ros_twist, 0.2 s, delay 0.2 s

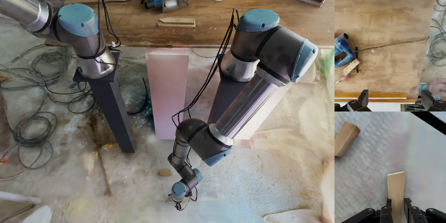R -361 -67 -827, 0 0 -100, -99 -17 0, 24. L 375 350 406, 45 0 -89, 0 100 0, 88. Camera -616 -16 607, 55 2 -84, 3 -100 0

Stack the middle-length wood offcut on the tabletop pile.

right_twist: {linear: {x: -0.002, y: -0.001, z: 0.001}, angular: {x: 0.00, y: 0.00, z: 0.00}}
right_gripper: {position: 0.000}
left_twist: {linear: {x: 0.000, y: 0.000, z: 0.000}, angular: {x: 0.00, y: 0.00, z: 0.00}}
left_gripper: {position: 0.088}
